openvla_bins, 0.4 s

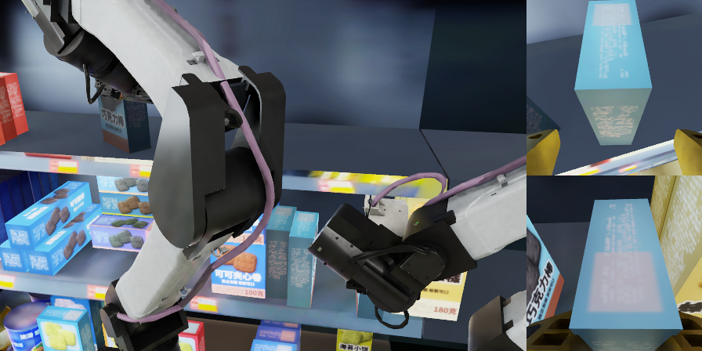R 173 133 668, 15 5 99, 99 7 -16, 34. L -138 -118 622, 36 17 92, 91 17 -38, 74. Camera 487, 0 -93 -38

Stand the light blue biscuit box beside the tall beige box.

131 136 131 128 129 128 62 128 128 128 128 128 128 203
